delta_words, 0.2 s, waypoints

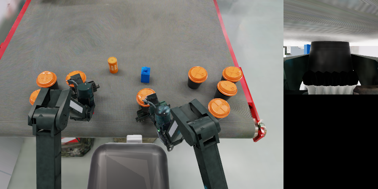R 35 815 484, -39 35 85, -91 0 -42, 67. L -299 796 573, -45 36 82, -88 -2 -48, 66. Camera 842, 1 84 55, 100 -2 0

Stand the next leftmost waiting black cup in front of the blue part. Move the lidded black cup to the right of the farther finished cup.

R right 0 ccw 1 close 11 L left 44 down 21 away 12 tipaway 1 ccw 6 close 11
